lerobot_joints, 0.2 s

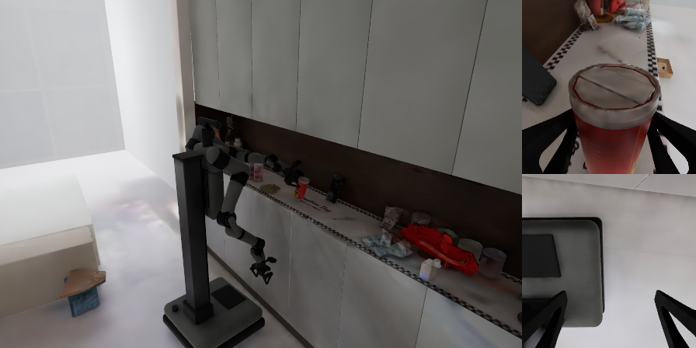R joints 37 21 4 -90 3 45 -7, 180 -271 -429, 8 0 -100, 0 -100 0, 89. L joints -47 -2 -63 -85 42 26 -18, 441 -324 118, 3 -92 -39, -100 -5 5, 64. Torso joints 626. Base. Camera -949 -1526 849, 63 70 -34, 75 -67 0
{"right_j1.pos": 37.5, "right_j2.pos": 21.1, "right_j3.pos": 4.1, "right_j4.pos": -90.5, "right_j5.pos": 3.1, "right_j6.pos": 44.5, "right_j7.pos": -7.3, "right_grip.pos": 99, "left_j1.pos": -47.2, "left_j2.pos": -2.3, "left_j3.pos": -63.1, "left_j4.pos": -85.5, "left_j5.pos": 41.9, "left_j6.pos": 26.1, "left_j7.pos": -18.3, "left_grip.pos": 71, "t1.pos": 625.8, "forward.pos": 0.0, "left.pos": 0.0, "turn_left.pos": 0.0}

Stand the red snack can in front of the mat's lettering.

{"right_j1.pos": 37.5, "right_j2.pos": 21.1, "right_j3.pos": 4.1, "right_j4.pos": -90.5, "right_j5.pos": 3.1, "right_j6.pos": 44.5, "right_j7.pos": -7.3, "right_grip.pos": 99, "left_j1.pos": -42.2, "left_j2.pos": -6.2, "left_j3.pos": -64.0, "left_j4.pos": -80.4, "left_j5.pos": 37.0, "left_j6.pos": 16.6, "left_j7.pos": -19.8, "left_grip.pos": 25, "t1.pos": 625.8, "forward.pos": 0.0, "left.pos": 0.0, "turn_left.pos": 0.0}
